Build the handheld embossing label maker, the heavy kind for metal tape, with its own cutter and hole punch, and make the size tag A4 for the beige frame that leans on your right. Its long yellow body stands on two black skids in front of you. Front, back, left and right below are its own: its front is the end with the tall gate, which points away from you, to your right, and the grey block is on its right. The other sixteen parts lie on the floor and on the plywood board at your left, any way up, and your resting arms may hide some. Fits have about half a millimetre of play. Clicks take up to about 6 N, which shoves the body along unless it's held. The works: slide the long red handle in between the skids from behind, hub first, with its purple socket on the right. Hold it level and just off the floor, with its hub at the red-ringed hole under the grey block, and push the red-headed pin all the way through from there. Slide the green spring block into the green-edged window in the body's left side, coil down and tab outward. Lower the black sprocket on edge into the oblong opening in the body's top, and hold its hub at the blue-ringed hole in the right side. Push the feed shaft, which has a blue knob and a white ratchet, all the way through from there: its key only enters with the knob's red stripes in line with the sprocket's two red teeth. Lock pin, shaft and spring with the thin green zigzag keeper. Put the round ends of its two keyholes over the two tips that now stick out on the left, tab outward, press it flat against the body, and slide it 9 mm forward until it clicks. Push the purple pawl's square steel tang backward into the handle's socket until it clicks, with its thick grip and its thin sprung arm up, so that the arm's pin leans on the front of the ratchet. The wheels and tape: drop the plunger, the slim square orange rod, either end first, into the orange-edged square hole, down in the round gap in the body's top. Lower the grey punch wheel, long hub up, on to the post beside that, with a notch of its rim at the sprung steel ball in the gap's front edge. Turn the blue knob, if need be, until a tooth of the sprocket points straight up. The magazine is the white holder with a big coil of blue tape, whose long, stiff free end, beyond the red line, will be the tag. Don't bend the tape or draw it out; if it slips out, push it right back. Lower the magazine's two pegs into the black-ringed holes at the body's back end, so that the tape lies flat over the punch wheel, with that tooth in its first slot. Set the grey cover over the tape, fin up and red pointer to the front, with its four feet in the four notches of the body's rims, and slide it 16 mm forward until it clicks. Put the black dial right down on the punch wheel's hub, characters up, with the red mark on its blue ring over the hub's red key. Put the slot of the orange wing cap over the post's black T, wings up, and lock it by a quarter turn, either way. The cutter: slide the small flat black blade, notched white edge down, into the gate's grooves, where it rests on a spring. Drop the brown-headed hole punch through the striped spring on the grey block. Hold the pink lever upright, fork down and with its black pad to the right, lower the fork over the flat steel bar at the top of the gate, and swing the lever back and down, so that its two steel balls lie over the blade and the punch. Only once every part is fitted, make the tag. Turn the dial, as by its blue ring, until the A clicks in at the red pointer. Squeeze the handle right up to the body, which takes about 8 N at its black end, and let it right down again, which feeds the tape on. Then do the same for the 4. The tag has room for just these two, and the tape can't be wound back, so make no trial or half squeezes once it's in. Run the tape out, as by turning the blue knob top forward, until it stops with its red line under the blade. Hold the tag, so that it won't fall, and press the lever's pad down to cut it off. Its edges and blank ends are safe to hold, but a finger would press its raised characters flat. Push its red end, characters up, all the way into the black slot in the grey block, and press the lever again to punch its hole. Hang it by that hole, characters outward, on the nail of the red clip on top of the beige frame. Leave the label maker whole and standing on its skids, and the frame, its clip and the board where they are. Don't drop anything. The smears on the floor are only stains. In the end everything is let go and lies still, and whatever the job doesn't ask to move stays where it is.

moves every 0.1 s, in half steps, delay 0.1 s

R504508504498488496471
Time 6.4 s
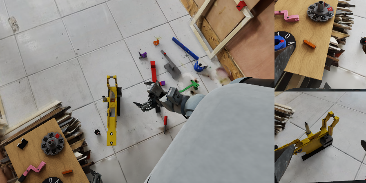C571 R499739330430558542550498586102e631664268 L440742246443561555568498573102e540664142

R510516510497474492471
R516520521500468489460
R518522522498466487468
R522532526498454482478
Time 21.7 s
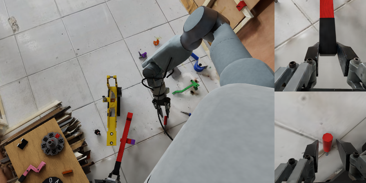C571 R536793312528572437588454487029e558655360 L477780248515571569598500479026e490669133

R507512496
R504508498500500500472
R504506498501500501472
R506502497501500499483e484494502
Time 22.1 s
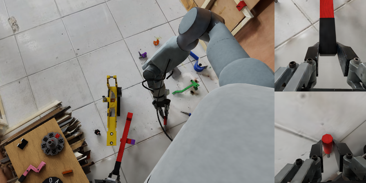C571 R536794311529572437588455488017e554655360 L477780248515571569598500479026e490669133

R504502498501500499484e484494502
R503502500500498500484
R501502499500500500484
R503496500
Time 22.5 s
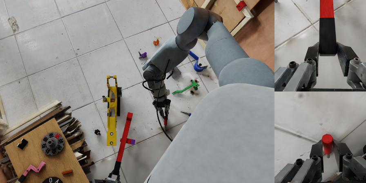C571 R536794311529572437588454488017e553653361 L477780248515571569598500479026e490669133

R501488499
R501462499
R499440499
R498456496e502458518
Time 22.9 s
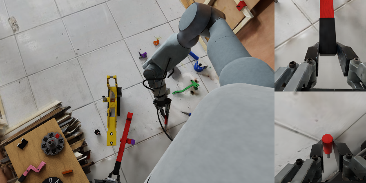C571 R536788312529573438588454487017e554650363 L477780248515571569598500479026e490669133

R500482492e490480507
R503498494
R501500496
R497500497
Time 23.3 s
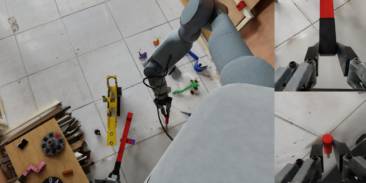C571 R537785312529573438588454487017e556646365 L477780248515571569598500479026e490670133

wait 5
R459490508503528511490 L501524501497498500490
R421478519508556521490 L501548501
R412472530509566522490 L493554502497486494490
R409472521509564522490 L482550499498476490490
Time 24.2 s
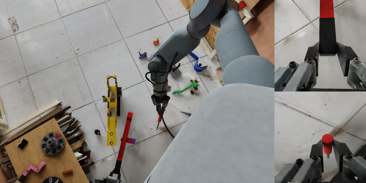C571 R524783316500577437583465457017e565642366 L477786249513571569599498483026e493673136

R407476517512564522490 L475538501500468486490
R411480518515564519490 L470530500500464486490
R411484516516564515490 L479518496498478493490
R410486514516564515490 L497510492497494497490
